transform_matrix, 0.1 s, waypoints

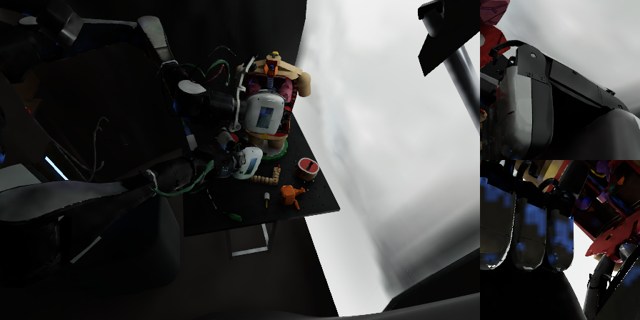R 445 -49 125, 30 91 28, -80 8 59, 51, tips 50 118 76, 54 43 81, 28 80 14, 41 79 -2, 54 79 -14. L 529 -61 207, 22 44 -87, 89 -45 -1, 14, tips 39 -93 72, 38 -52 74, 23 -73 15, 37 -72 0, 52 -72 -12. Camera 352 -564 630, 14 64 -76, 97 -23 -2
right matrix: -0.521 -0.800 0.296 0.445 0.398 0.080 0.914 -0.049 -0.755 0.594 0.277 0.125; gripper: 0.051; thumb: 0.050 0.118 0.076; index: 0.054 0.043 0.081; middle: 0.028 0.080 0.014; ring: 0.041 0.079 -0.002; little: 0.054 0.079 -0.014
left matrix: 0.398 0.891 0.219 0.529 0.775 -0.454 0.440 -0.061 0.491 -0.005 -0.871 0.207; gripper: 0.014; thumb: 0.039 -0.093 0.072; index: 0.038 -0.052 0.074; middle: 0.023 -0.073 0.015; ring: 0.037 -0.072 0.000; little: 0.052 -0.072 -0.012

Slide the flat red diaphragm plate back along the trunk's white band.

right matrix: -0.519 -0.802 0.296 0.445 0.396 0.082 0.915 -0.049 -0.758 0.592 0.275 0.125; gripper: 0.057; thumb: 0.050 0.117 0.076
left matrix: 0.401 0.889 0.219 0.534 0.768 -0.457 0.449 -0.050 0.499 -0.012 -0.866 0.207; gripper: 0.000; thumb: 0.039 -0.094 0.072; little: 0.053 -0.072 -0.012
